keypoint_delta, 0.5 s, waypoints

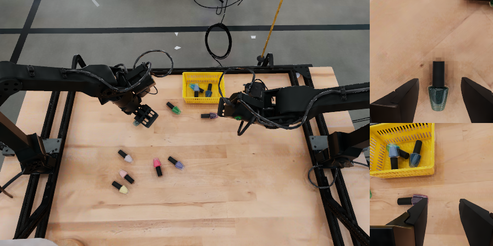R 170 626 346, -20 78 59, 97 24 1, 28. L -151 689 363, 17 97 20, 76 0 -65, 37. Camera 742, 0 91 42, 100 0 0

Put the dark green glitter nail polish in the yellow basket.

R500500500496499500504501500 L507538508469500522527499474
